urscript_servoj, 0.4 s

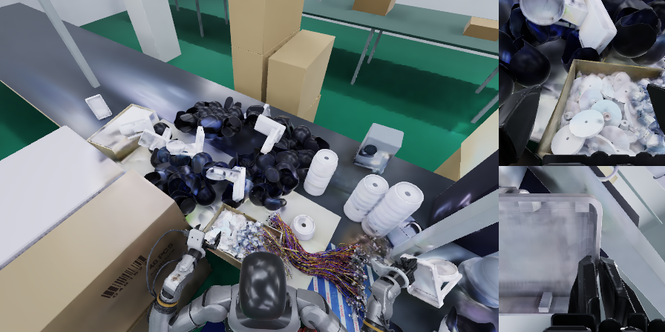R joints 43 -47 -63 -24 -65 1 43, 142 -500 247, 55 -83 -13, 64 32 70, 4. L joints 29 61 72 -51 -105 56 10, 233 208 214, 92 -26 -30, -27 -96 0, 82. Camera -89 29 1025, 62 4 -78, 5 -100 -1
servoj([0.7437, -0.8212, -1.1066, -0.4234, -1.1330, 0.0208, 0.7485]) # right
rq_move(243) # right
servoj([0.5100, 1.0733, 1.2610, -0.8894, -1.8372, 0.9688, 0.1765]) # left
rq_move(0) # left

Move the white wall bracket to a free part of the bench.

servoj([0.2892, -0.7477, -0.9515, -0.0698, -1.1407, 0.3571, 0.6717]) # right
rq_move(255) # right
